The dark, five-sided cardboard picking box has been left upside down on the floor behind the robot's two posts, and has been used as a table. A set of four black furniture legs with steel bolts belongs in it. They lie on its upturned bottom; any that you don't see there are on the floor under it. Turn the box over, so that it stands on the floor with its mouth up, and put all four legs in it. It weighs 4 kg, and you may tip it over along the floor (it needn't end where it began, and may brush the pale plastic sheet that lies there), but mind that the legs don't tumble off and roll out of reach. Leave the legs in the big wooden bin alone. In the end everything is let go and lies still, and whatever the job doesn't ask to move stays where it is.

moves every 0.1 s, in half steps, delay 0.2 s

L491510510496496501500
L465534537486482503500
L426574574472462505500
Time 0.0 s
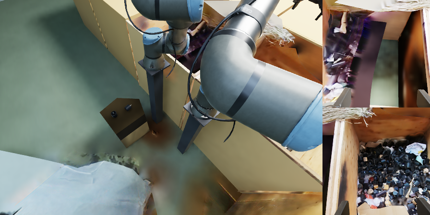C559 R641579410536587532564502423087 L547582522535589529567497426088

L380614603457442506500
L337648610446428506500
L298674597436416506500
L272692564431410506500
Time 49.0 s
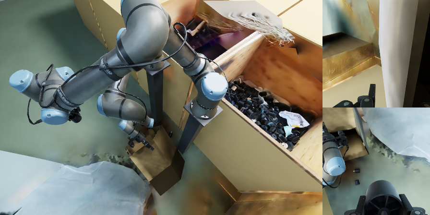C559 R383677342508600500411507456047 L483793329569557455472578556025

L522490474506498504500
L522490474506500504500
L522490474507500506500
L520490475506500504500
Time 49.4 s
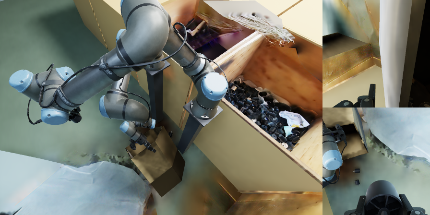C559 R383677342508600500411507456047 L487792325568560458470575559025

L520492475506500504500
L520492475504500505500
L521494472505500507500
L522494474506498504500
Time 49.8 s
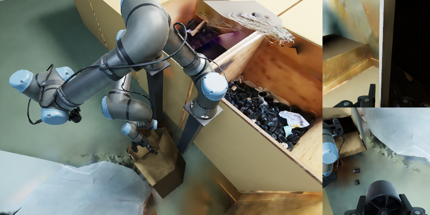C559 R383677342508600500411507456047 L491790321566563460468572561025

L522494474506498504500
L522492474506500504500
L522492474506500504500
L520494475506500504500
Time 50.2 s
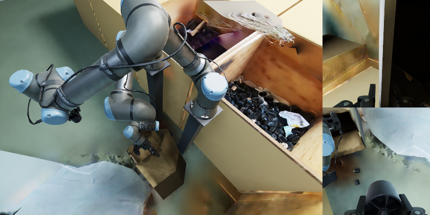C559 R383677342508600500411507456047 L494790316565567463465569564025

L522496474506498504500
L521496472505500507500
L523496472507500506500
L522496474506500504500
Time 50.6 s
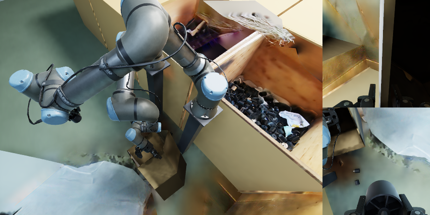C559 R383677342508600500411507456047 L498789312563570465463566566025

L522496474506500504500
L520496475506500504500
L522496474506500504500
L522496474506498504500
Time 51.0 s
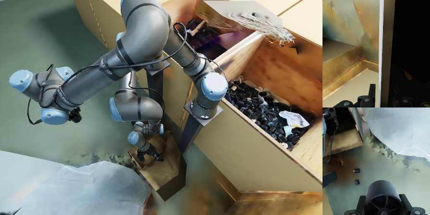C559 R383677342508600500411507456047 L502789308561573468462562569025

L523496472504498505500
L523498472506500504500
L523498472506500504500
L522498474506500504500
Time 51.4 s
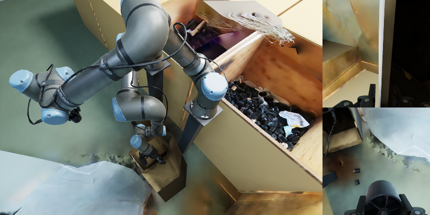C559 R383677342508600500411507456047 L506788304559576471459558570025

L520498475505500507500
L522498474504500505500
L524500473506500504500
L524500473506500504500
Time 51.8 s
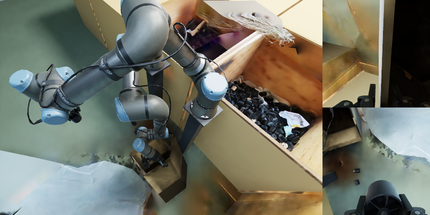C559 R383677342508600500411507456047 L509788299556578474458554573025

L522500474506500504500
L522500474506500504500
L524500473506498504500
L522500474507500506500
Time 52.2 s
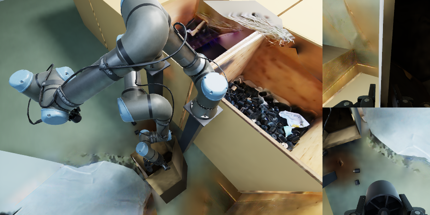C559 R383677342508600500411507456047 L513789295554581477457551574025

L522500474504500505500
L522502474503500503500
L523502472503498501500
L523506476505500502500
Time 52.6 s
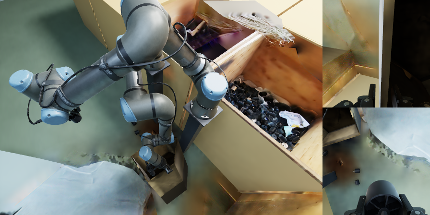C559 R383677342508600500411507456047 L517789290552583480455547576025

L522508479
L522508479503500503500
L522508479503498503500
L515506488
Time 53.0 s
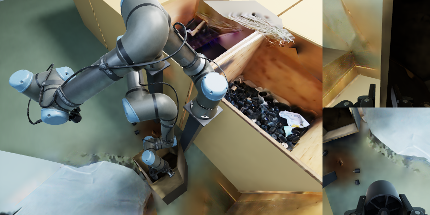C559 R383677342508600500411507456047 L521790285551584481454545577025

L515506488503500503500
L516508485
L523510478505500502500
L522512479
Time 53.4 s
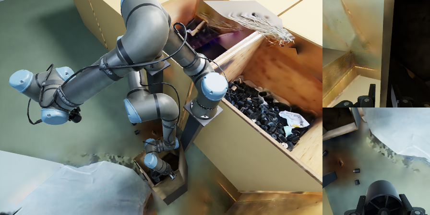C559 R383677342508600500411507456047 L524790282550585483453543577025

L522512479505500502500
L520512479
L520510479505500502500
L515508488
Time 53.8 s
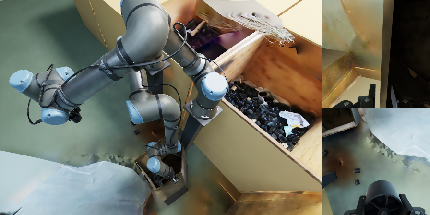C559 R383677342508600500411507456047 L528792278549586485453541578025

L515508488
L516512485503500503500
L522514480
L522514480
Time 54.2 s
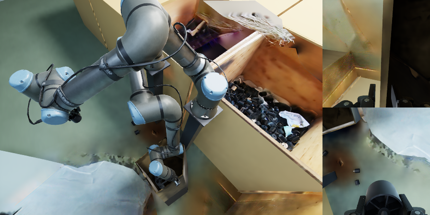C559 R383677342508600500411507456047 L531793274549586486453540579025

L521514481503500501500
L521514481505500502500
L521514481
L515510488
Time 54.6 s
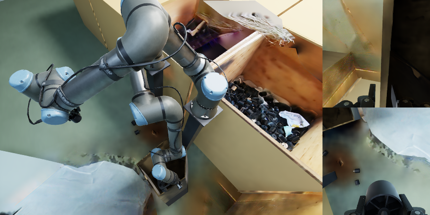C559 R383677342508600500411507456047 L535795270548587487452538579025

L515512488503500501500
L516514485
L521516481503498503500
L521516481503498503500
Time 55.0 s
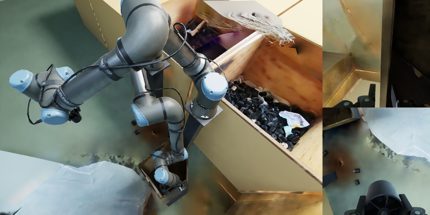C559 R383677342508600500411507456047 L537796267547588489452536580025

L519516482505500502500
L521516481
L521516481505500502500
L515512488
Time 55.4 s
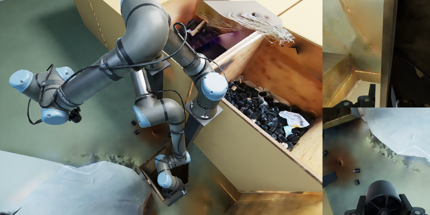C559 R383677342508600500411507456047 L541799262546588491451534580025

L512512491
L509510494
L510512492
L507510495
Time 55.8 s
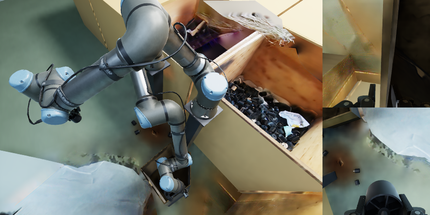C559 R383677342508600500411507456047 L544800260545589492451533581025

L500500500
L493490505
L485476506
L483466500
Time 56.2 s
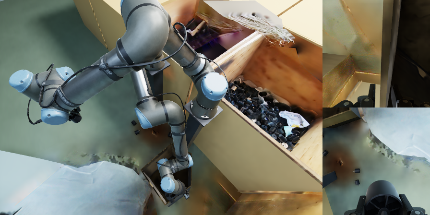C559 R383677342508600500411507456047 L545801259545589492451532581025

L476448499
L472440500
L462416517501500502540
L456402530501500502540
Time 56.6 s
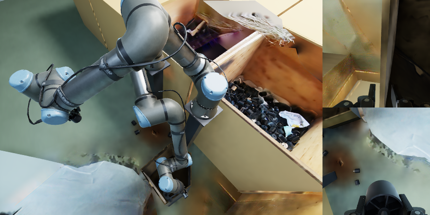C559 R383677342508600500411507456047 L541795260545589493451532581025

L471424524500500500540
L490466506500500500540
L503496497500500500538
L501498497500500500526
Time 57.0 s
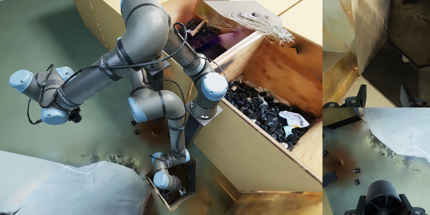C559 R383677342508600500411507456047 L535781264545589493450531581056

L502498499500500500514
hold
hold
hold
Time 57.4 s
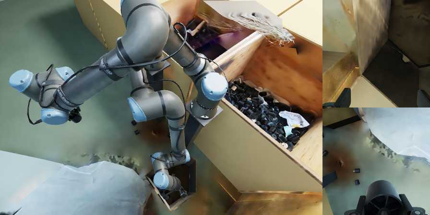C559 R383677342508600500411507456047 L535781264545589493450531581088

L465516525506500504500
L374552599524498516500
L272580702547494527500
L323556662538496519500
L325538700545494515500
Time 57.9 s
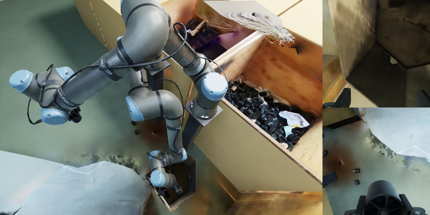C559 R383677342508600500411507456047 L522787275539592502448520583088

L340520722547492511500
L361516697540492510500
L428498612523496504500
L474498538507500502500
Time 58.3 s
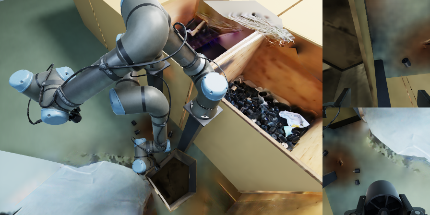C559 R383677342508600500411507456047 L488794314529591531444489582088

L480498531507500502500
hold
hold
hold
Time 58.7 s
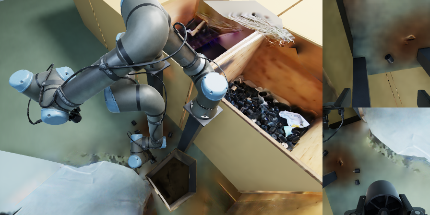C559 R383677342508600500411507456047 L482794324527589538443483581088

hold
L493510498
L470542501496500500500
L437590510492500501500
L401640528489502504500
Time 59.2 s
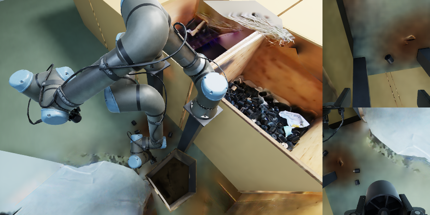C559 R383677342508600500411507456047 L482795323527589537443483581088

L376676547486504508500
L361702572484504508500
L354718605483504511500
L355726639484504513500
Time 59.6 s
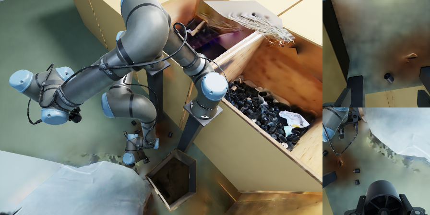C559 R383677342508600500411507456047 L464820328525592530445488583088

L366722671484504515500
L386708696486504514500
L411684711489504515500
L436658713491504516500
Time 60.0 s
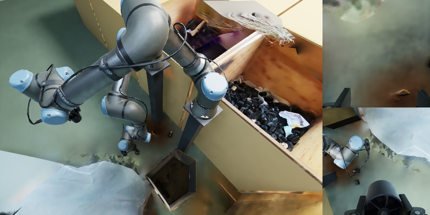C559 R383677342508600500411507456047 L438860352517597519448493585088

L459630701493504516500
L480600678494504513500
L495570640495502509500
L501542590498500505500
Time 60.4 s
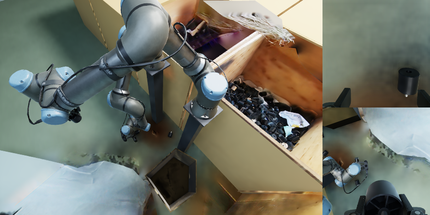C559 R383677342508600500411507456047 L427888389508599513450493587088

L502518542
L501504514
L502500506
L501502502
